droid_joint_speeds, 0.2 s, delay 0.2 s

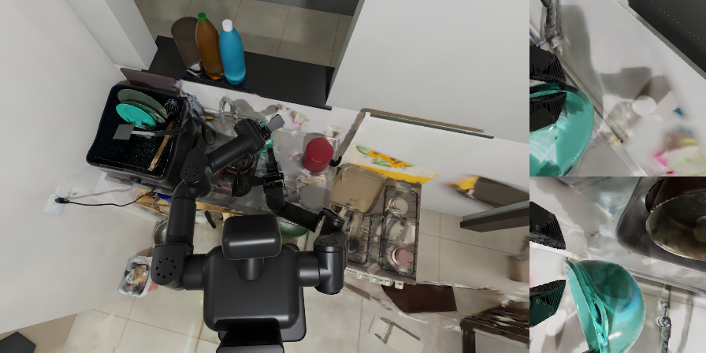R joints -28 -22 69 -90 59 57 16, 579 -89 199, 93 3 -38, 37 17 91, 39. L joints -84 1 -87 -57 67 61 25, 675 -30 305, 70 -1 -72, -59 -58 -56, 10. Camera 20 -44 1450, 32 0 -95, -3 -100 -1

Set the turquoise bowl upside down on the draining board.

[-0.03, 0.06, -0.02, 0.13, -0.05, -0.06, -0.06, 0.58, 0.00, 0.00, 0.00, 0.00, 0.00, 0.00, 0.00, 1.00]
